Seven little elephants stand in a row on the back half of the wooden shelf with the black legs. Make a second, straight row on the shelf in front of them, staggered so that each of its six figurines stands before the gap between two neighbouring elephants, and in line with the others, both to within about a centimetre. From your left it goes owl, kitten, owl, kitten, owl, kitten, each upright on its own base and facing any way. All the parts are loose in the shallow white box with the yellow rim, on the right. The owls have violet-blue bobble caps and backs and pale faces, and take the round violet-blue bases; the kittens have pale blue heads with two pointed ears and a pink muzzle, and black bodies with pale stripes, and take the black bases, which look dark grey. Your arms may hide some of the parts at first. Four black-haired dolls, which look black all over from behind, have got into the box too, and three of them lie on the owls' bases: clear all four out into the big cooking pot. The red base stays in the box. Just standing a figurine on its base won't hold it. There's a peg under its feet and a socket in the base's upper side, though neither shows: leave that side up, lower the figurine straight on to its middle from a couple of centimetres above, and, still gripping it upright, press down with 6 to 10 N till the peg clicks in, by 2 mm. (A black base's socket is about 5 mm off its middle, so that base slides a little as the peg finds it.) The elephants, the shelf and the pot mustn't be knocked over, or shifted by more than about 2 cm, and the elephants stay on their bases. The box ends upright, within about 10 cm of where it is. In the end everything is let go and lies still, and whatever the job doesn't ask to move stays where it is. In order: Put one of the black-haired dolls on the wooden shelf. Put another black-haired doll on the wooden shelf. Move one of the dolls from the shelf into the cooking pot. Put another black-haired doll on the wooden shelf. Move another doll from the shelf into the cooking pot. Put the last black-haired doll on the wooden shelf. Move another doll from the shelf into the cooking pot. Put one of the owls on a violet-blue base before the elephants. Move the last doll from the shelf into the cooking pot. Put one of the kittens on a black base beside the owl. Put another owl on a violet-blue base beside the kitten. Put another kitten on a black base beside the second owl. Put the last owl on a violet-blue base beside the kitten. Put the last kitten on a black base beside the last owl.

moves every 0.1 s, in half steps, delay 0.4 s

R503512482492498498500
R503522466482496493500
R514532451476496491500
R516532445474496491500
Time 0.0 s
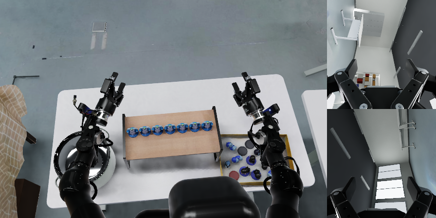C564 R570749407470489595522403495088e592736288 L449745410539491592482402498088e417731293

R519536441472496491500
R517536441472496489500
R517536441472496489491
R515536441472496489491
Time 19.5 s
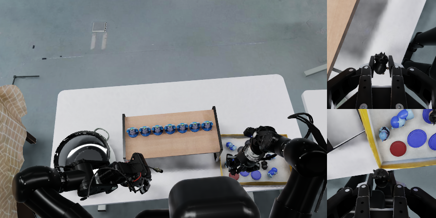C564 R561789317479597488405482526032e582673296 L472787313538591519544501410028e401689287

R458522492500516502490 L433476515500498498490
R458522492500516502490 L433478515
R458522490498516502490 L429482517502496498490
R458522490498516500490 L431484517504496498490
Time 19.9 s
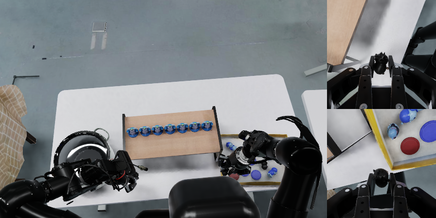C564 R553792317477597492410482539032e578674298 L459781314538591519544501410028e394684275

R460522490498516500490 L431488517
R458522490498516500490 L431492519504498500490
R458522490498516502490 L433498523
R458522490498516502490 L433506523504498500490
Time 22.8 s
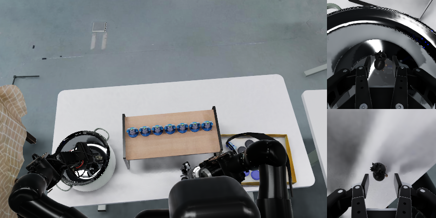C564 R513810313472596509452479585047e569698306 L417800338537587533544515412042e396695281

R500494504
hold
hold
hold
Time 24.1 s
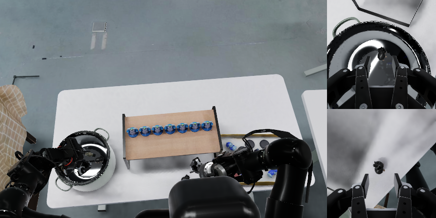C564 R523798314474596510450478584047e579686303 L415783334536588531545513412042e392684270

R544500500500488490500 L562480465488500495500
R546500500501488488500 L560484467490500498500
R546498500503488488500 L562486467490502500500
R544498500502488490500 L563488469490502500500e509486512
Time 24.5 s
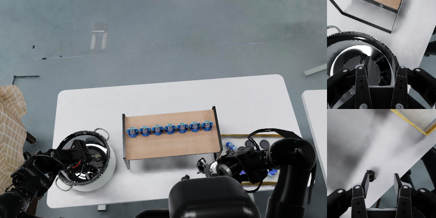C564 R530798313479597509443480580047e579683302 L424780327538589524546504411042e391682267

R546500500500488490500 L567494471492502502506e513484523
R546500500500488490500 L565498471492502504506
R544500502503488488500 L567504475492502504505
R544500504503490488500 L569508481494502506500
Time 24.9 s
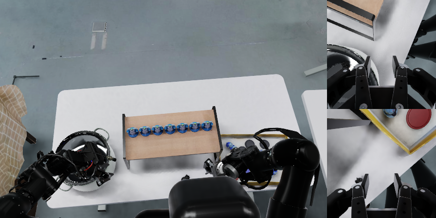C564 R541798313487599508433485573047e580680300 L438777318540591515546494411042e391681266

R544500508500488490500e508496494 L571516483496504506500
R544502510500488490500 L571522483498504506500
R543502516503490488500 L567526487498502506500
R541502518503488488500 L566528491
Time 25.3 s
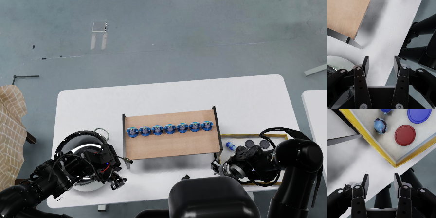C564 R550798313494599508426490566047e581677299 L451777313537592510547491412048e395679272

R539502522502488490500 L566532495502504502500
R539504524501488488500 L568534497504504502500
R539504526501488488500 L568536495502502502505
R539504526503488488500 L566536497504502500505
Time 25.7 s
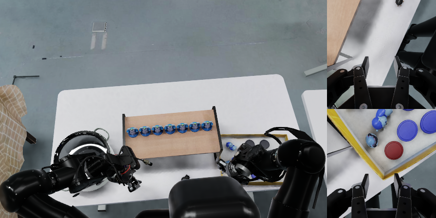C564 R559798315501600509420496559047e581676298 L464782311533594509547492412049e401680284

R541504524503488488500 L566536499506502498500
R539506524500488490500 L566536499506502496500
R541506524500488490500 L566538499506500496500
R543506524501488488500 L564538499506500494500
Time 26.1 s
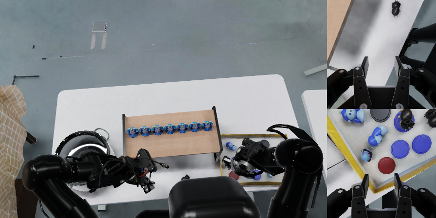C564 R567799320508599510414502552047e580676299 L477788312532594512547496412052e411685296

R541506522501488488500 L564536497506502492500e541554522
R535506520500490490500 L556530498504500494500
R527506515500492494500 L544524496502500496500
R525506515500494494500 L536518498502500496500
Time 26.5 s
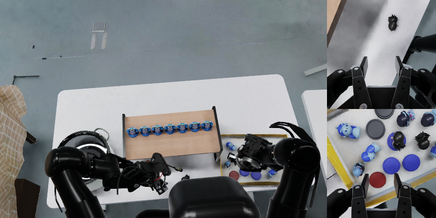C564 R575799325514598512410508543047e579677299 L490796313534593518547500412053e421694304

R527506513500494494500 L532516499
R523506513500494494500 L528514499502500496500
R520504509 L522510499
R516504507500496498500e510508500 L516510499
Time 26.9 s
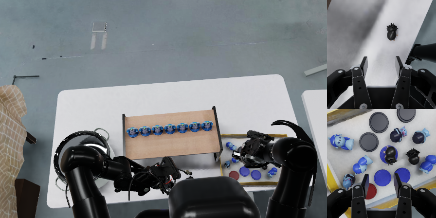C564 R581800329520597514408513537047e579678300 L500801313537591521547501412053e428702308

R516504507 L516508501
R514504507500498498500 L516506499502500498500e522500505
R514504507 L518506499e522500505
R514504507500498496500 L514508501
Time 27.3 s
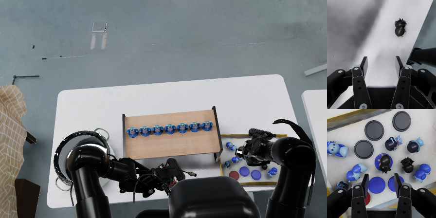C564 R586801332522596516407516533047e579680301 L504804313538590522547502412053e432706309

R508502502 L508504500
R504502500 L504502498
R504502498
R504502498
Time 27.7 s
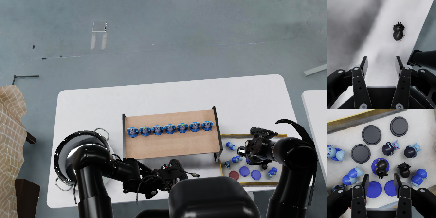C564 R588801334523596516407517532047e580681301 L507805313539589523547502412053e435706309

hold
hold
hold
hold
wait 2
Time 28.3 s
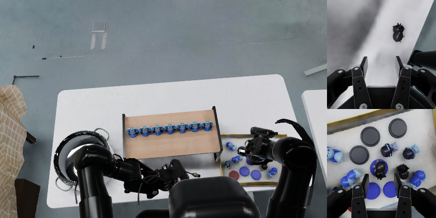C564 R589801334524596517407518531047e580681301 L508805313539589523547502412053e436707309

R500510502 L518502497504502490500
R502518502 L538506492507502482500
R500524500 L545514484507502482500
R500524500 L551514482509504480500
R500524502 L549520484507504482500
R500524502 L545526488505504486500
R498524500 L538530498504502492500
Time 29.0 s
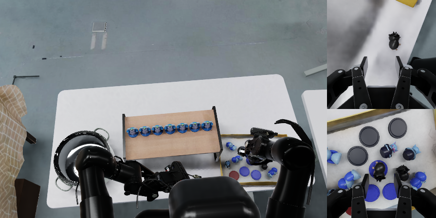C564 R590803334525596516407518532047e579683302 L514806313547585526546502411053e436711309

R498524500 L532536501
R498522502 L522530503e509536486
R498520502 L514520501e497532486
R498512500500500502466 L506510500498500498460
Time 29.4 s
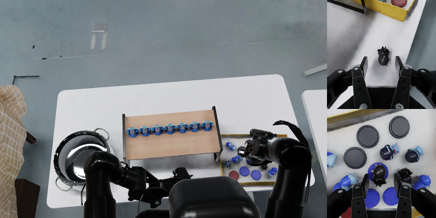C564 R590808334525595516407519532047e579687303 L524809311557577529545501410053e440719307

R496506500500500502466 L502504500500500498460
R496500500500500500477 L500500502500500500471
R498500500500500500485 L498500500500500500484
R498500500500500500485 L498500500500500500484
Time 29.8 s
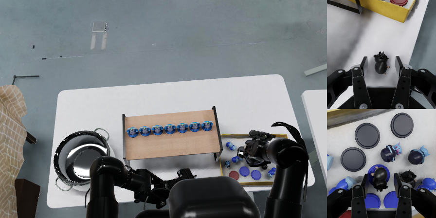C564 R591812335525596516407519531041e579691304 L528815312557577529544501410047e442726305

R498500500500500502485 L498500500500500500484
R494464498 L472462489
R490428494 L449424478
R496444504 L464444488
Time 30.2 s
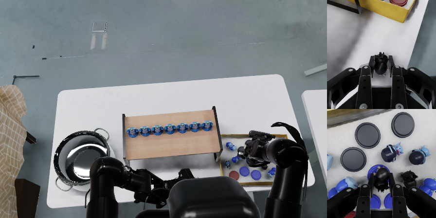C564 R591812335524596516407518531029e579690303 L528815312558576529544501410029e441725305

R502478508 L488482501
R502496500
hold
hold
hold
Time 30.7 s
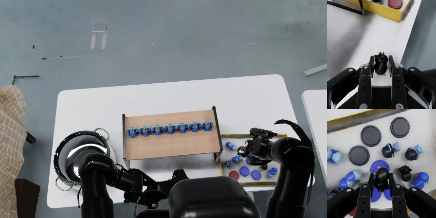C564 R589804334523596517407517531028e580683302 L521806309558576529544501410029e435720307

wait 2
R490500494498490504490 L480496497494496506490
R478498489498480510490 L460496494489492512490
R469496485499474514490 L446486500487488513490
R467494483499472516490 L438480501483484515490
R465494482499470516490 L436474505483482515490
R465494482501470516490 L436472507483484515490
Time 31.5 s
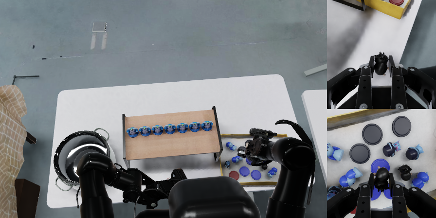C564 R588804334522596516406517528028e580683301 L520806308556578528545500411029e434719307

R465494482503470516490 L438470509483484513490
R465494482503470516490 L437468511483482513490e476434497
R463494482503470516490 L437470511483482511490e480430493
R463494482505470514490 L435470513485484511490
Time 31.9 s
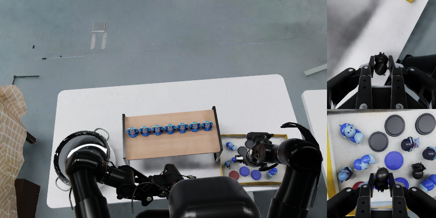C564 R581803330506598519400505504028e583680299 L505802307542588522556494417029e427710306

R465494482507470512490 L433470513485484511490
R465496480507472512490 L437470513486484509490
R463496480507472512490 L437470515486482505490
R463496478508472510490 L435470517486480505490e469452471
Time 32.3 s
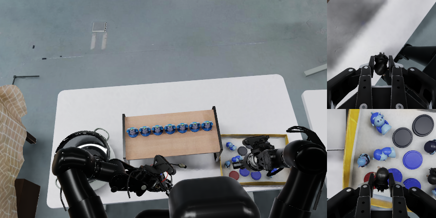C564 R573802326490597521402494481028e585678298 L492796308531594514566489426029e421698305

R463496476508472508490 L433472517488480505490e469454467
R463496476508474508490 L435472519490482504490
R463496478508474506490e504504500 L433474519490480502490
R463498478508474504490 L433476519492480500490
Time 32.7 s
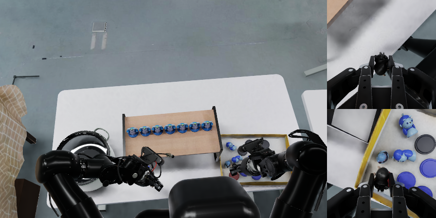C564 R566800322477595523409488460028e587678297 L479790309525597505575484436029e414690299

R461498480510476504490 L433476519494480500490
R461498478510474504490 L433478519494480500490
R461500480510474502490 L433480521496480498490
R463504484510476500490 L431482523498480498490
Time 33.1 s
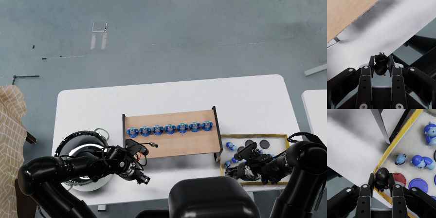C564 R559799318468592524419487442028e586678297 L466784312523597500583480448029e407683292

R460508488510476500490 L431482523502480498490
R456510490510476500490 L431484523502480498490
R456512492510476498490 L431488523504480498490e484488463
R456514494510476496490 L431492525506480500490e487488467
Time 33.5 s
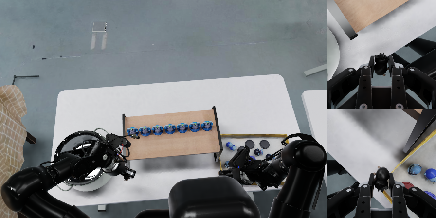C564 R551799315462589525431491428028e584679299 L453780315524597498589477460029e400681283

R456514496510478496490e477520511 L433494529508480502490
R456514496510478496490e481520511 L433498529508480502490
R460516498510480494490 L433506529508482502490
R458516498510478492490 L435512529510482504490
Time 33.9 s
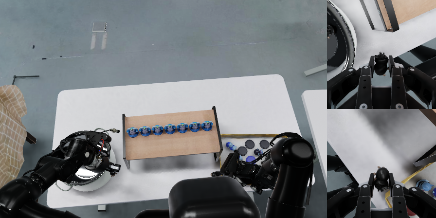C564 R543801315459587526444499417028e578682301 L440777319526597504593476471029e395680275

R456516496510478492490 L439520531512482507490
R456514496510478492490e476518507 L440526533512482507490
R456514496510478490490e484518505 L445534532512482509490
R458514500510480490490 L449540532512482509490
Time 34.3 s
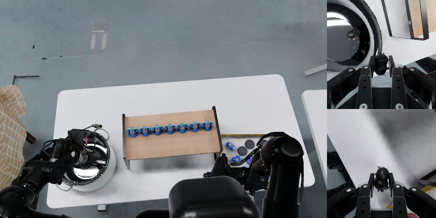C564 R535803315459587527457508410028e572685304 L427777326523596513596479482029e393680270

R456516496508480490490 L459548532512482509490
R456516496508480490490e478522505 L463554532514482511490
R456514498511480488490e488524503 L473558527514484511490
R460514498509482488490 L477562525514484511490
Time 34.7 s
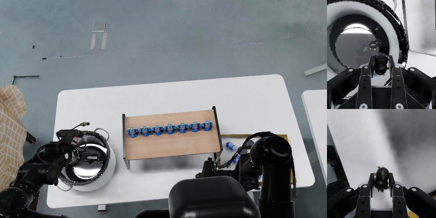C564 R527806315461587529472518406028e566688305 L415782334516595526599485493029e392682270

R460516496506482490490 L483564525516484511490
R462516498506484490490e484526503 L487564523516484509490
R470518499506488492490e504534504 L493560520516484509490
R480524497502492496490 L495556520518484509490
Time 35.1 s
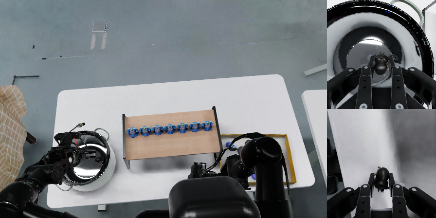C564 R520808316465589530487527405028e561691306 L408792342505592539600492505029e394686275

R490518496500496498516 L504536508508492504516
R492506494500498500516e504512502 L504516496500498500516
R496502496500500502512e508506500 L500502500500500500512
hold
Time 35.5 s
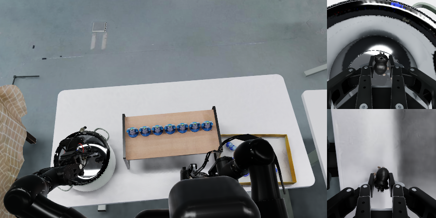C564 R513812316468590531499532405028e557696306 L405803348493585552599498517029e396694282

hold
hold
hold
R504468494 L501456486
